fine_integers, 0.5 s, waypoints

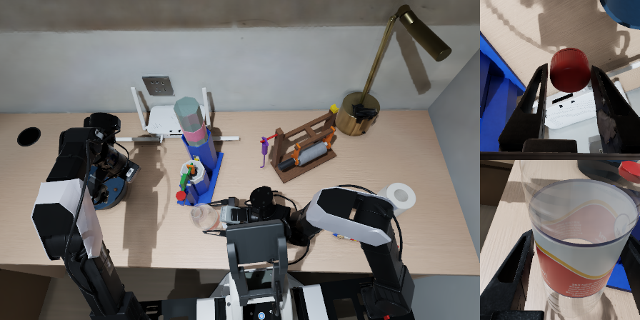R 228 110 118, 17 96 -21, 98 -14 17, 61. L 381 319 144, 22 2 -98, 57 81 14, 30. Camera 1 15 851, 47 -1 -88, -12 -99 -5
22766,11049,11846,-14193,-14171,-13278,6076,38132,31869,14396,9094,27905,1251,2977

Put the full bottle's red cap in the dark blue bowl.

18429,14712,11666,-12426,-13776,-10440,4041,42483,43233,8254,6112,28794,1569,944
